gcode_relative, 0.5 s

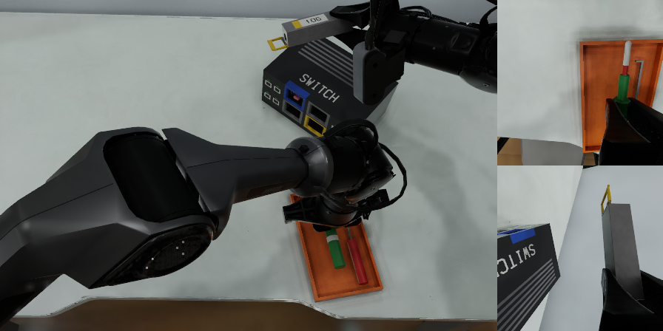R 500 -138 223, 63 70 -34, 31 18 94, 24. L 263 -129 52, 9 -3 -100, 16 -99 5, 16. Camera 1 0 707, 48 -1 -88, 0 -100 1

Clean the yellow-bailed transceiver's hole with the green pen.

T1 G91 G1 X-0.4 Y0.0 Z-0.4 A0.0 B0.0 C0.0 S0.0
T2 G91 G1 X9.7 Y-5.0 Z4.5 A-0.1 B0.1 C0.1 S0.0
